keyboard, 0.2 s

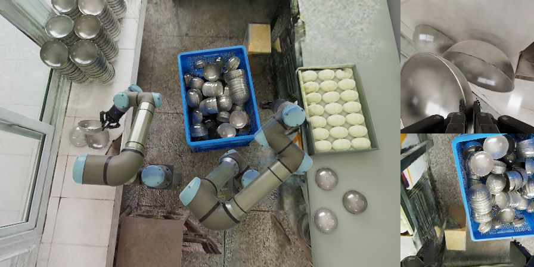R 330 1006 382, 5 87 49, -100 3 5, 88. L -592 1188 309, -71 41 -58, 70 43 -57, 9. Camera 1314, -3 97 22, 100 3 0

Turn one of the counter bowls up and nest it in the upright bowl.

L> a4 f8 s8 i19 q12 j3 x9
